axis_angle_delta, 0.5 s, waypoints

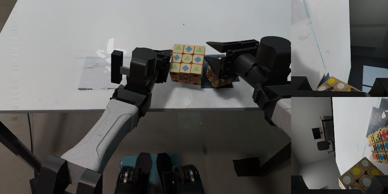R 606 -132 156, 91 29 -29, -31 1 -95, 41. L 636 -30 104, 93 -25 -28, 26 -11 96, 39. Camera 110 48 629, 59 0 -81, -2 -100 -1

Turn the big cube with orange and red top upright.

right position: 1.0 3.8 -1.3; rotation: 0.34 -0.94 -0.08 6.5; gripper: 4.1
left position: -0.4 2.6 -0.9; rotation: -0.18 -0.85 -0.49 5.2; gripper: 4.0
